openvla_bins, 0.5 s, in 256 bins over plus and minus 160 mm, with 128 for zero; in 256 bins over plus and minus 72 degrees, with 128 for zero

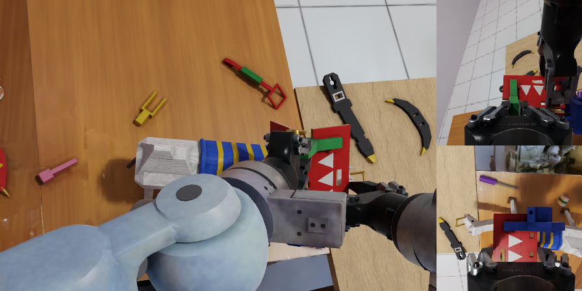R 147 60 679, -33 -13 94, -94 12 -32, 74. L 113 6 633, 42 -23 88, 4 97 24, 14. Camera 872, 14 -34 -93

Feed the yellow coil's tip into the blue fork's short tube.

128 129 128 128 128 128 213 128 128 129 128 128 128 0
